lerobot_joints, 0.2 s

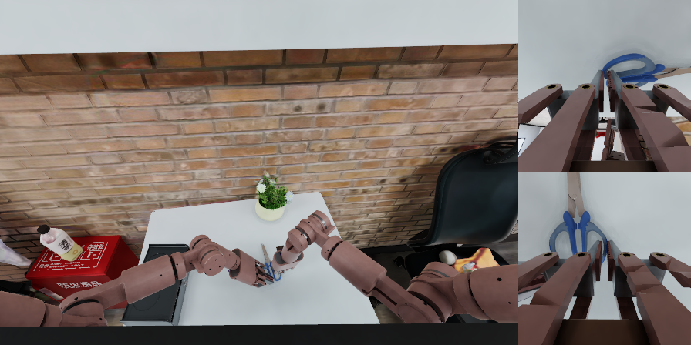R joints -67 110 74 -57 -9 69 23, 402 -79 18, 19 5 -98, 25 -97 0, 7. L joints -103 -116 128 -58 -15 47 -142, 366 -36 22, 4 -57 -82, 100 8 -1, 5. Torso joints 243. Base. Camera 58 1 839, 72 0 -69, -1 -100 0
{"right_j1.pos": -67.1, "right_j2.pos": 110.3, "right_j3.pos": 74.4, "right_j4.pos": -56.9, "right_j5.pos": -8.8, "right_j6.pos": 69.4, "right_j7.pos": 22.9, "right_grip.pos": 8, "left_j1.pos": -102.6, "left_j2.pos": -116.2, "left_j3.pos": 128.0, "left_j4.pos": -57.9, "left_j5.pos": -14.9, "left_j6.pos": 47.2, "left_j7.pos": -141.6, "left_grip.pos": 6, "t1.pos": 243.0, "forward.pos": 0.0, "left.pos": 0.0, "turn_left.pos": 0.0}

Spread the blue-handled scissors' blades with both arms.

{"right_j1.pos": -66.9, "right_j2.pos": 109.0, "right_j3.pos": 74.2, "right_j4.pos": -57.5, "right_j5.pos": -6.8, "right_j6.pos": 69.5, "right_j7.pos": 19.3, "right_grip.pos": 1, "left_j1.pos": -104.4, "left_j2.pos": -115.1, "left_j3.pos": 128.1, "left_j4.pos": -56.8, "left_j5.pos": -18.7, "left_j6.pos": 47.6, "left_j7.pos": -138.0, "left_grip.pos": 0, "t1.pos": 243.0, "forward.pos": -0.2, "left.pos": -0.3, "turn_left.pos": 0.0}
